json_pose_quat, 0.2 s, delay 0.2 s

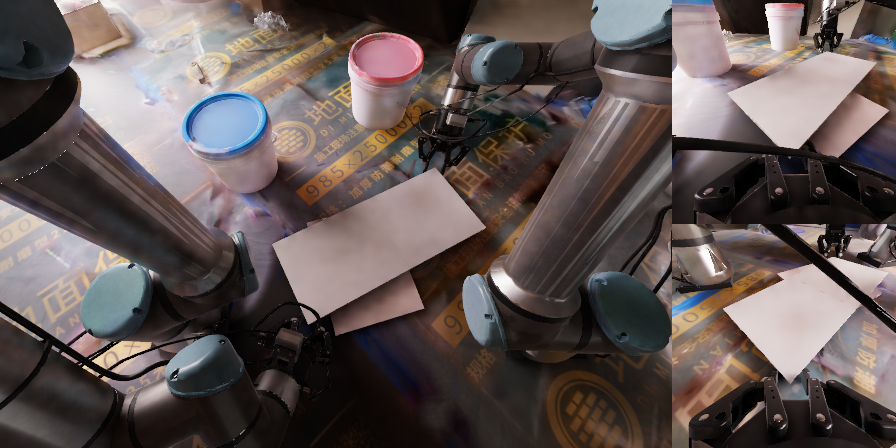R 403 -219 18, -56 15 -81, 27 96 0, 41. L -4 106 17, 66 -18 -73, -27 -96 0, 41. Camera -64 32 651, 43 3 -90, 2 -100 -2
{"right": {"position": [0.403, -0.219, 0.018], "rotation": [0.301, -0.131, -0.944, -0.040], "gripper": 0.041}, "left": {"position": [-0.004, 0.106, 0.017], "rotation": [0.048, 0.920, -0.127, 0.366], "gripper": 0.041}}

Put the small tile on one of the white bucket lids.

{"right": {"position": [0.399, -0.217, 0.018], "rotation": [0.317, -0.129, -0.939, -0.043], "gripper": 0.040}, "left": {"position": [0.000, 0.104, 0.017], "rotation": [0.054, 0.912, -0.130, 0.386], "gripper": 0.040}}
